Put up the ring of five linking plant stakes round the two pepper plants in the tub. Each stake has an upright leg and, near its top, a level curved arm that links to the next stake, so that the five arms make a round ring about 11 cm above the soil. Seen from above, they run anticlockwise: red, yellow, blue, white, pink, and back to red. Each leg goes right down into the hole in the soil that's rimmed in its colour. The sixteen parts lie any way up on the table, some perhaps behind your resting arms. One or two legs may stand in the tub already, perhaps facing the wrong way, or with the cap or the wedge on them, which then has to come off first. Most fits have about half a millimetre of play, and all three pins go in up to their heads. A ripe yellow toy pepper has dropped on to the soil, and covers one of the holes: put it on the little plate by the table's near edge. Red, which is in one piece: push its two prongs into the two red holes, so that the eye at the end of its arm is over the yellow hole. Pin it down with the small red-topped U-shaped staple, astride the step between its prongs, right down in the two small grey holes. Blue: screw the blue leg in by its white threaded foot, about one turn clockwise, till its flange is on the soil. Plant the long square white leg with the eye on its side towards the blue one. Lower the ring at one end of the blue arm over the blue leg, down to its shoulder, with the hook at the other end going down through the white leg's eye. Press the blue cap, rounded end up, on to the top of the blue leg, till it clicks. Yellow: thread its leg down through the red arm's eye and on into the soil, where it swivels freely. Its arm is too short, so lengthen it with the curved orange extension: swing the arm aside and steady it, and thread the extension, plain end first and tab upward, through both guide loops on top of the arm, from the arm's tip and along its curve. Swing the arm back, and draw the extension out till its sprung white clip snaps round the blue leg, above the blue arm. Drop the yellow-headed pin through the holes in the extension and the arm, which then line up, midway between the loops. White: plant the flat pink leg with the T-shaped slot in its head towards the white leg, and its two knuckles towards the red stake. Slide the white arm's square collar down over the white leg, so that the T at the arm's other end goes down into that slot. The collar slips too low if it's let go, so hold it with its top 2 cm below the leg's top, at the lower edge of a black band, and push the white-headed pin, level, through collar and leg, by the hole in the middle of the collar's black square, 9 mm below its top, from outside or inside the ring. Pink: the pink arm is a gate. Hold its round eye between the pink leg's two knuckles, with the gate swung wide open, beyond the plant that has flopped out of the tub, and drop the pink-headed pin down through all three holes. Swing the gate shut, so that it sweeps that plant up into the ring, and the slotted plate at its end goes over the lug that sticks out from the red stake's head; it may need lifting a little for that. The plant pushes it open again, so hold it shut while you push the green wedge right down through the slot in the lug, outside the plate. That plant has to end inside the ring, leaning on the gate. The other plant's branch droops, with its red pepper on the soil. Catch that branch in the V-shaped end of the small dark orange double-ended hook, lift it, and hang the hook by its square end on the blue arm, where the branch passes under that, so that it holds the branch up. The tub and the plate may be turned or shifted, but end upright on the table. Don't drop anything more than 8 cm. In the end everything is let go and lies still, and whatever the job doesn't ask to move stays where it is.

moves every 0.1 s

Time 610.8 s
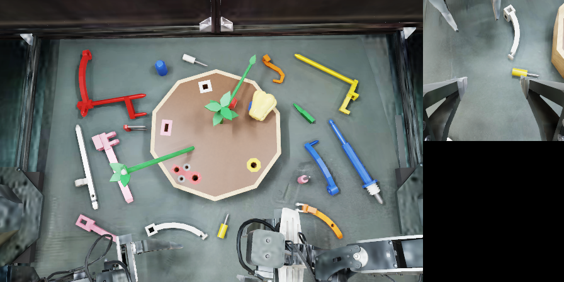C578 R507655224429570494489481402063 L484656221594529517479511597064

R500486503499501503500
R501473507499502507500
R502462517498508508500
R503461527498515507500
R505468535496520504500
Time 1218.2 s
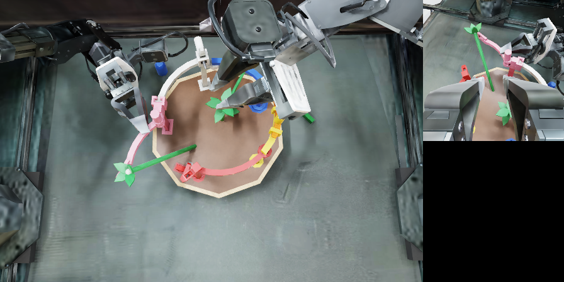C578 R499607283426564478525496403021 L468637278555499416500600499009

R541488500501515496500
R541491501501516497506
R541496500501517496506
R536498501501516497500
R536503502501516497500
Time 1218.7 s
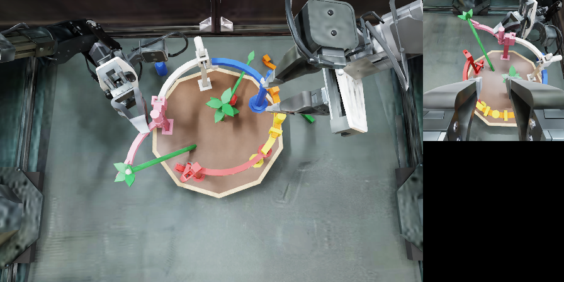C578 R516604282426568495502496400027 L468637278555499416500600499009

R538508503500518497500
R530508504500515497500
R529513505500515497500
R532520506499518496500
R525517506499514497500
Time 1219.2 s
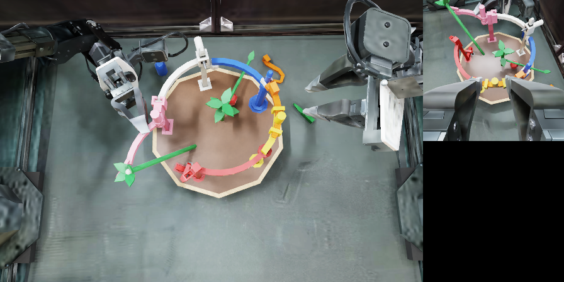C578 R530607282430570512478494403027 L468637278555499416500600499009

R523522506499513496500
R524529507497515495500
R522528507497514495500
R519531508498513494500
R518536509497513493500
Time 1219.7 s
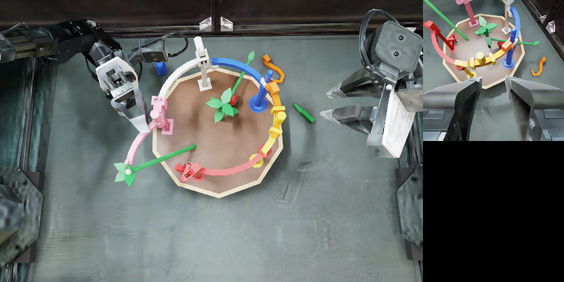C578 R540618284438575522458492410027 L468637278555499416500600499009

R518538509496513492500
R516540508496512492500
R515542508496511491500
R514545508495510490500
R514546509495510489500
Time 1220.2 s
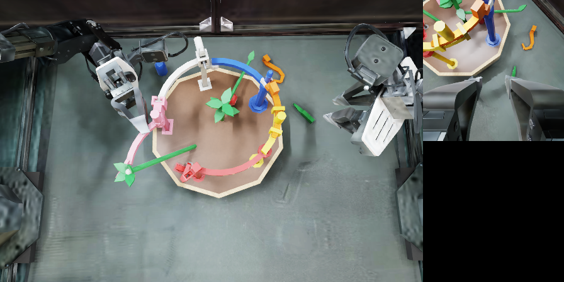C578 R547634287451583527441491419027 L468637278555499416500600499009

R513546509495510489500
R513547509495510489500
R512547509495509488500
R511544508495508488500
R510540506495506489500
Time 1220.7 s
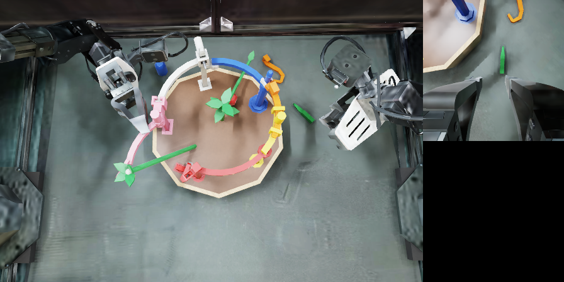C578 R551652291467591526429495430027 L468637278555499416500600499009

R508533505496504491500
R506527504497503493500
R504523504497502494500
R503521504497501494500
R502517504497501495500
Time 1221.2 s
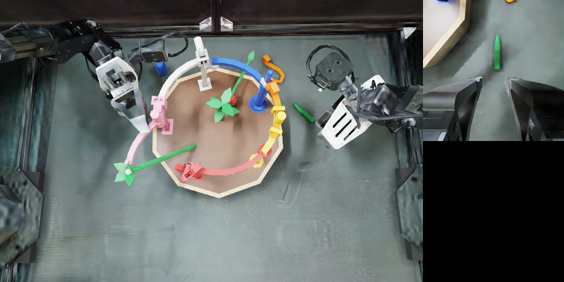C578 R553661291477595522427498432027 L468637278555499416500600499009

R501513505498501496500
R500510507498501497500
R499509507499501497500
R499509508499501497500
R499507507
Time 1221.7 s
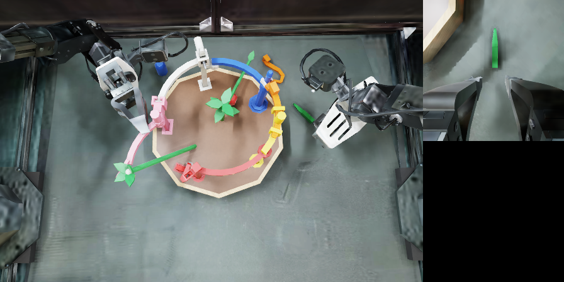C578 R554666291481596519426499433027 L468637278555499416500600499009

R498504506
R498502506
R498501506
R498501506
R498501506
R498501506
R498501506
R498501506
R498501506
R498501506
R498500506
R498501506
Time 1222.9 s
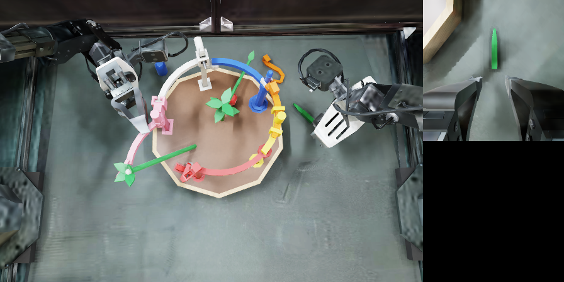C578 R553666292482596519426499433027 L468637278555499416500600499009

R499501504
R499500504
R499500504
R499500504
R499500504
R499500504
R499500503
R499500504
R499500503
R499500503
R499500503
R499500504
R499500503
R499503504
R499506504
R498508505
R498509505
R499510504
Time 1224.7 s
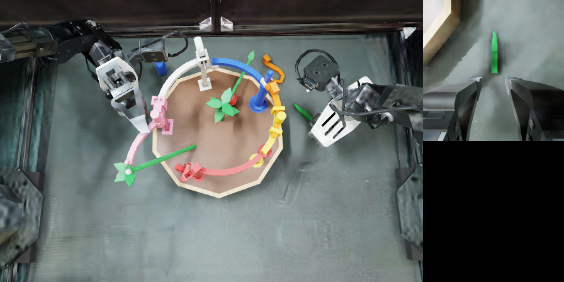C578 R552669293481596519426499432027 L468637278555499416500600499009

R499510505
R499510505
R500510504
R500509503
R500508503
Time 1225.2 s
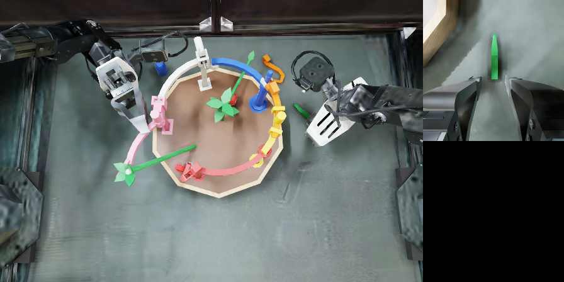C578 R552672294481596519426499432027 L468637278555499416500600499009

R501508503
R501508503
R501508503
R501508502
R501508502
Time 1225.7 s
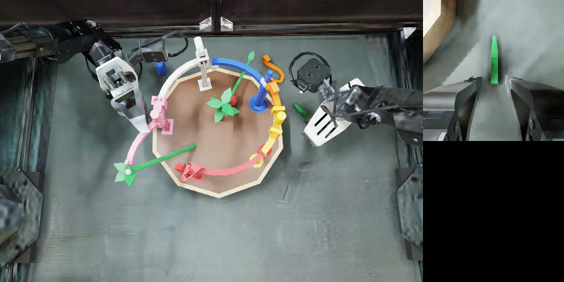C578 R551674294481596519426499433027 L468637278555499416500600499009

R501508502
R501506502
R502504502
R503503501
R502502501
R502502501
R502502501
R502502501
R502502501
R502502501
R502503500
R502503501
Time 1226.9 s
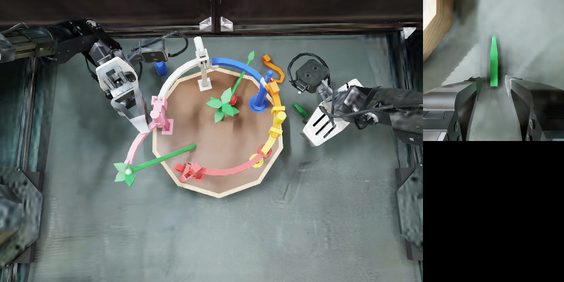C578 R551676295481596519426499433027 L468637278555499416500600499009

R502502501
R502501501
hold
hold
hold
R502502500
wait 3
R501501500500501500472
R501501500500501500472
R501501500499500500486
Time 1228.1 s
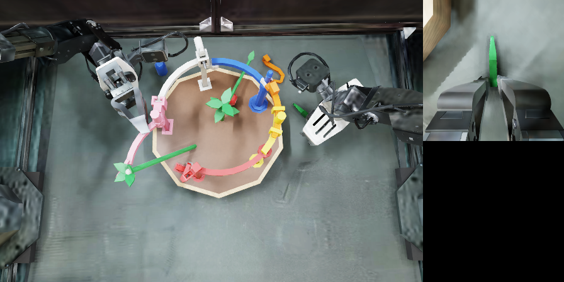C578 R551676295481596520426499433007 L468637278555499416500600499009

R501502499499500499493
R501501499500500499493
R501501499500500499493
hold
hold
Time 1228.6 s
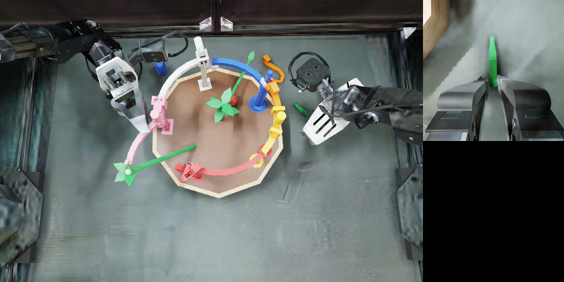C578 R551676295482596520425499433007 L468637278555499416500600499009

R500501498
R500501498
R500501498
R501492498 L501500499500498500492
R502483498 L501501498500495500492
R501475499 L501500498500493500492
R499470501 L501499498500493500492
R498463502 L500500499500493501492
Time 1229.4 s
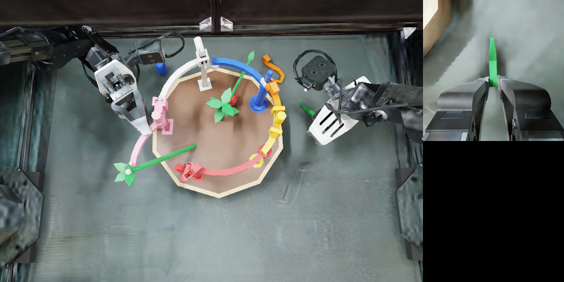C578 R554670293484597518425500433007 L469637278561499420500600499009

R499456502 L500500499500493500492
R501454502505496498493 L500500499500493500492
R503454502507491495493 L500499500500493500492
R504460501510486491493 L500500499500493501492
R504464500511483490493 L501500499500492501492
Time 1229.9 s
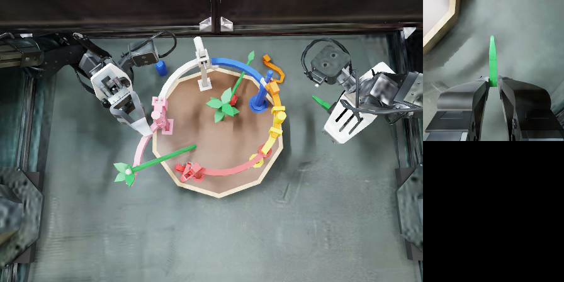C578 R557654293491597524433511426007 L470637277568499427500600499009

R505468500512482489493 L500500499500492501492
R505469501512483489493 L500500500500492501492
R506471500512483489493 L500499499500493500492
R506471500512483489493 L500500499500493500492
R506472499512482489493 L500500500501493500492
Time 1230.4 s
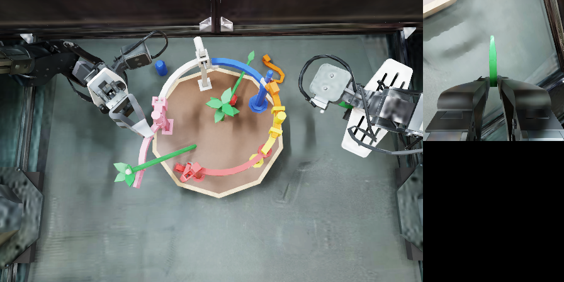C578 R562644292501593538458535416007 L470637277575499434500600499009

R505473499511482490493 L500500500500493501492
R503475498511483489493 L500499500500492501492
R503477497511484489493 L501499500500492500492
R500479495512483488493 L501499500500492500492
R498480495512483488493 L500500500500493500492
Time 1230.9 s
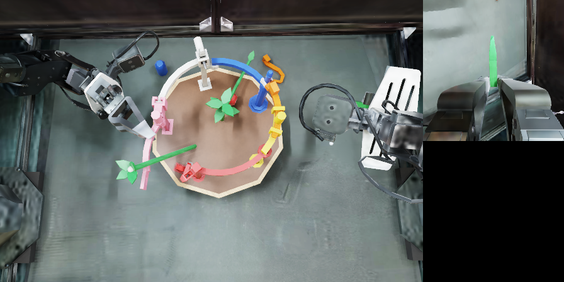C578 R563636290505585553488553416007 L471637277582499442500600499009

R496482493511482488493 L500500500500493500492
R496483493511483488493 L501500500500493500492
R494485491511483487493 L501500499500493500492
R491486491511483487493 L501499499500493500492
R489488489511483487493 L501500499500493501492
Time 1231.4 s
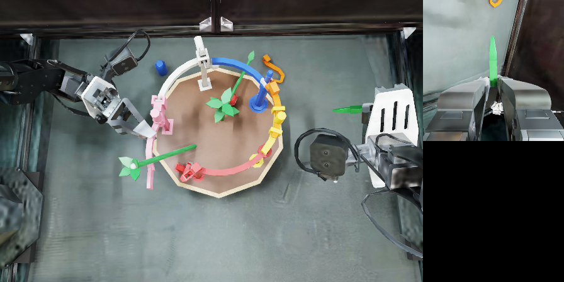C578 R561630286504574567519565427007 L472637277587499451500600498009

R487490489511483487493 L501500499500493501492
R484490488512483486493 L501500498500493500492
R482490487512483486493 L501500498500493500492
R479490486512484487493 L502501497500493500492
R475488485511484488493 L502500498500493500492
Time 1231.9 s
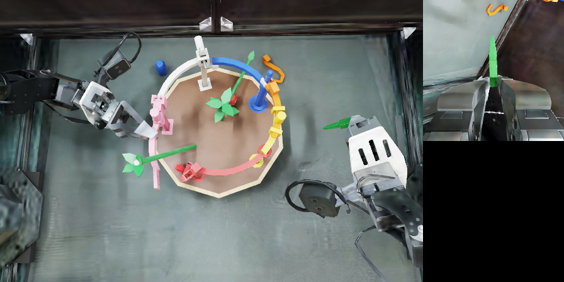C578 R554627280499562578549568446007 L472637278592499461500600499009

R471488483511483488493 L501500497500493500492
R470488482511483488493 L501501498500494501492
R466489481511483489493 L501500498500494500492
R465489480512484489493 L501500498500493500492
R463490479512484489493 L501500498500493500492
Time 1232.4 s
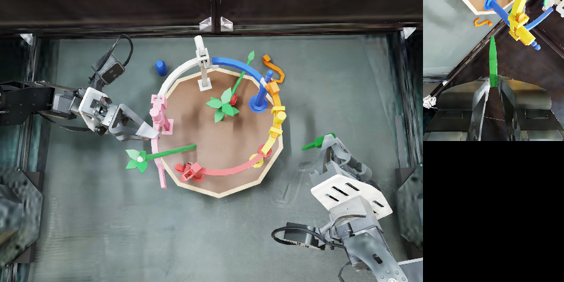C578 R542624272489550586573563473007 L473637278595500470500600499009

R461490478511483489493 L501500498500493501492
R460490479511483489493 L501501498500494500492
R461491479511483489493 L501501497500494500492
R461491481511483490493 L501501498500496500492
R461490481511483490493 L500500498
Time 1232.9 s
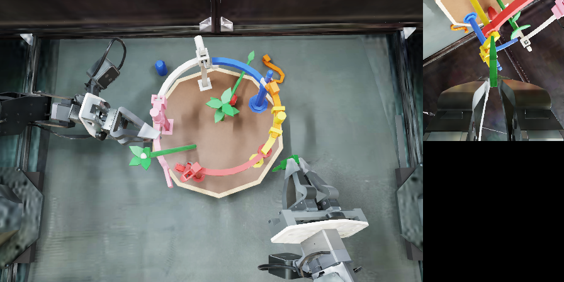C578 R526622264475539589587549503007 L474637278598500478500600499009

R461490482511483490493 L499500498
R461490483511483490493 L499501497
R462491485511483489493 L499501498
R462491486510483489493 L499501498
R461491489510483490493 L499501497
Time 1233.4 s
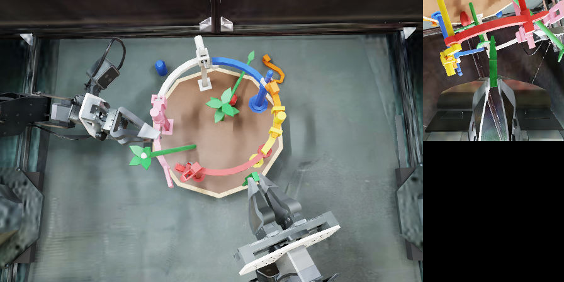C578 R511621257459531586590529532007 L474637278598500479500600499009

R461490491510483491493 L499501498
R474491494507489495493 L499501498
R477491499507491495493 L499501497
R477490500507491495493 L499501498
R476490501506491495493 L499501498
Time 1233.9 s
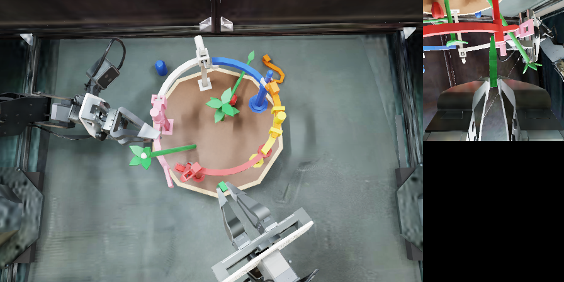C578 R499621255447528580585514551007 L474637278598500479500600499009

R483490502505494497493 L499501497
R485491502504495498493 L499501498
R487492502503496499493 L499501497
R488491503503496499493 L499501497
R489491503503497499493 L499501498
